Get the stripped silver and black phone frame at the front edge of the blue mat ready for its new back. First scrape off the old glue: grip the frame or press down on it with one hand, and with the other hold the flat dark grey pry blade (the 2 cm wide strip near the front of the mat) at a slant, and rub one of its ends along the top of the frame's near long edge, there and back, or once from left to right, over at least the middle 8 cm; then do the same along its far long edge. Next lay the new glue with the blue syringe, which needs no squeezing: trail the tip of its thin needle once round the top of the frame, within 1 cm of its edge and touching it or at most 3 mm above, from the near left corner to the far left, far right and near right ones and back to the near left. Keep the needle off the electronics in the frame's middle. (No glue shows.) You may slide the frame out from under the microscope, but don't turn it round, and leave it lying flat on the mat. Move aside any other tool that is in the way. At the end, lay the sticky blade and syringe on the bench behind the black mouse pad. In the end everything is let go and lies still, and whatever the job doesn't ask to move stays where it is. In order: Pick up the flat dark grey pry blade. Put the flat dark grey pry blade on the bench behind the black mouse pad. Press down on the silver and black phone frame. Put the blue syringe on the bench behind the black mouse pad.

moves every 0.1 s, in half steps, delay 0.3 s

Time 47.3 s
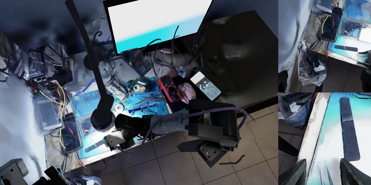C569 R470690255433564461451503587040 L435619231471587539580500560090

R488496502
R488496502
R490496502
R491494501499496502500
R491490501500494500500
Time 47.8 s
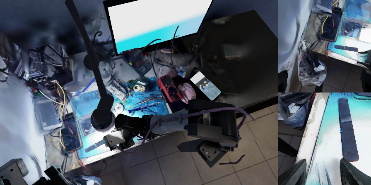C569 R469690255433563461452502588040 L435619231471587539580500560090

R486490503500494500500
R482488507498494499500
R476486510498494499500
R473486512498494499500
R469486517
R500500500500500500500
hold
R502500501
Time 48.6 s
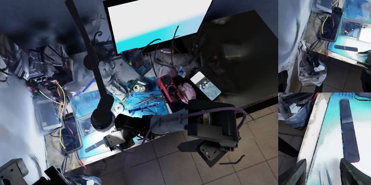C569 R469690255433562460450502587040 L435619231471587539580500560090

R504500502
R506500501
R506500501
R509500499
R512500498
R513500499
R513500499
R520488498498500506500 L502516505500516500495
R529474499493500510500 L504530510500532500495
R549460501494500508500 L507544514500546500493
R560442502495498507500 L509542519502554501495
R570430508498496506500 L511538524506558502493
R583440514 L512534527507558503495
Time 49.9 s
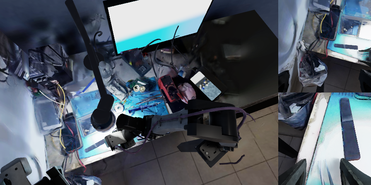C569 R472691255432562461452502587040 L435624231475588539585500553084

R579470509499494497500 L510522524507546503500
R590488508499494491500 L510522524507546503495
R597490507500492489500 L510526524508548501495
R588490503499492491500 L509528519504542500500
R589486510501488494500 L511532520504546500495
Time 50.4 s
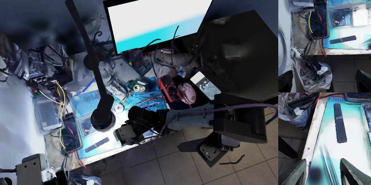C569 R480681260428558462454500589040 L436631234487589544596500529076

R595494512501486494500 L512536523504550500495
R586502502499486491500 L512532518503540499500
R588506503497480492500 L512536518503544499500
R588508503496474494500 L514538519503548499500
R601512508495470496500 L514548519503554497491
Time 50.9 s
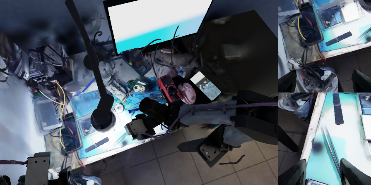C569 R492678266430561464454500589040 L436636236498588547600500505068

R608512511495468496500 L516554520503558497491
R610512501494464498500 L516552520503562497491
R608510496492462499500 L517548520505562498495
R604506496491460501500 L518548519506562496493
R599504497491460501500 L519546517506562496495
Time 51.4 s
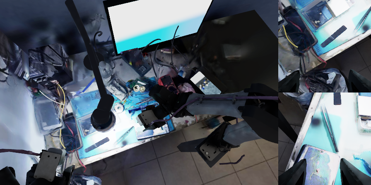C569 R507680276435563458446500584040 L437645239513589545596499474058

R601506493487462499500 L520546515506562496493
R603506487486462498500 L520544515504562495500
R580498471486470498500 L520540515506562496493
R556492456485476500500 L519536517507560494495
R536486446483484499500 L521536513507560494493
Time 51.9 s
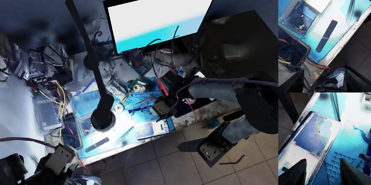C569 R521682287441564451434497575040 L439656243528589536581498441047

R525484452483490499500 L519536512505560493500
R521486457483494499500 L519546510503550493500
R519486460484496497500 L521554513501540492500
R517488464484496497500 L519558510502526490500
R516490468486498496500 L514556513504516491500
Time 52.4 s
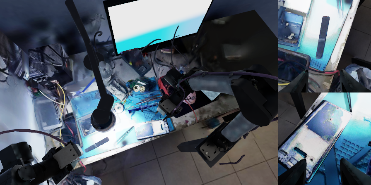C569 R525683287445564446428496569040 L438665246537589528560500420039

R512492477491500496500 L512550512503510493500
R508494486 L516536504501506492500
R503494497 L516532503499504491500
L517532501498504488500
L518534499497504488500
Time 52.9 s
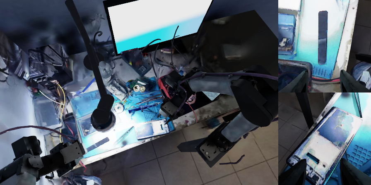C569 R528682282447560441427502568040 L438675249539589524549502413039

L519534495497504488500
L520530493497502488500
L520526493497502488500
L519528495497502488500
L522526494497502488500
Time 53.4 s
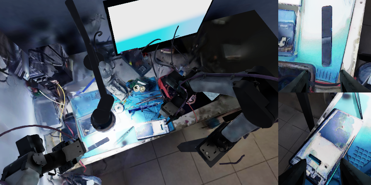C569 R528681282446560441427501568040 L437679251539589524549503413039

L523520492495502487500
L524514490495502487500
L524510490495502487500
L524510490497502488500
L524508490497502488500
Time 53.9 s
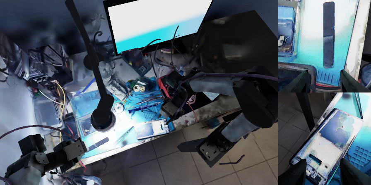C569 R528681281446560441427502568040 L437682251539589525548503413039

L521508492496502490500
L517506492497502492500
L512502492496502494500
L506500492
L502500496
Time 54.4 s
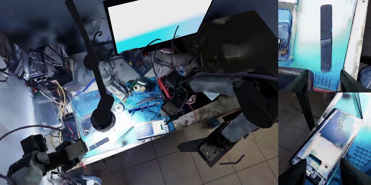C569 R528681281446560441427502568040 L439683251542587524548501412039

hold
hold
L497498503
L497498503
L497498503
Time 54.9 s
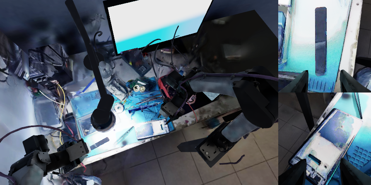C569 R528681282446560441427502568040 L440684250545587522547498412039

L497498503
L497498503
L497498503
L497498503
L497498503
L497498503
L497498503
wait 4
L501506503499498502494
L502510505499498502494
L503516508
L506516507
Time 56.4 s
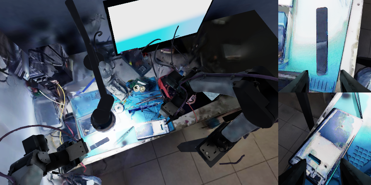C569 R528681282446560441427502568040 L440683250544587522547499412037

L505520504
L505522504
L506526502
L506526501
L507528499
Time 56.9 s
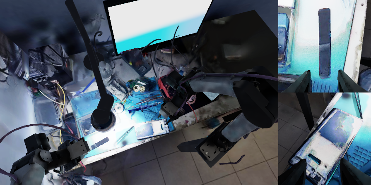C569 R528681282446560441427502568040 L440685252544587523547500412033

L506530496
L507532494
L508530491
L509528489494500498500
L509526489493500497500
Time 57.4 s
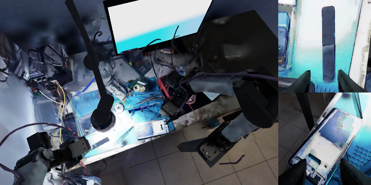C569 R528681282446560441427502568040 L440687253543587524547501412033

L509526489493500497500
L509524489493500497500
L507524488493500497500
L505526487493498497500
L506528485490498498500
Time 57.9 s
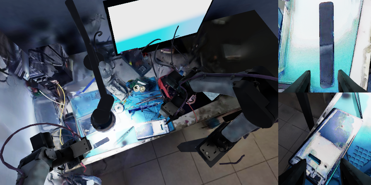C569 R528681282446560441427502568040 L441690253545587522547498412033

L500500500500500500500
L500500500
hold
hold
L497506497497500501500
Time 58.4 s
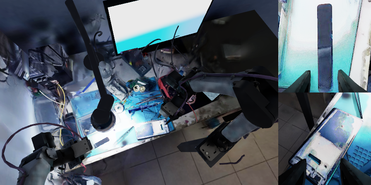C569 R528681282446560441427502568040 L442691253547586522547497412033

L496510494
L496510494497500503467
L498508495497500503467
L498508495497500503488
L498508495
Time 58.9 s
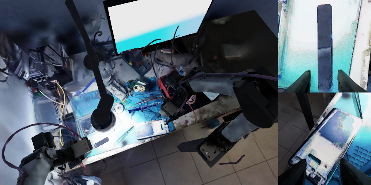C569 R528681282446560441427502568040 L442691253547586522547497412012

L500508496
L500508496
L501494498500500500500
L502482501
L508468497
